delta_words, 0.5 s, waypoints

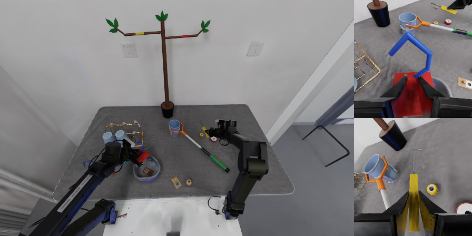R 212 763 585, -60 54 59, 79 52 33, 14. L -199 685 384, 48 60 64, 80 -1 -60, 16. Camera 880, 0 73 68, 100 -1 0

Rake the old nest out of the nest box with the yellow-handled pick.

R left 48 up 22 near 53 tipnear 6 ccw 3 tipleft 13 close 14 L right 0 tipaway 0 close 16
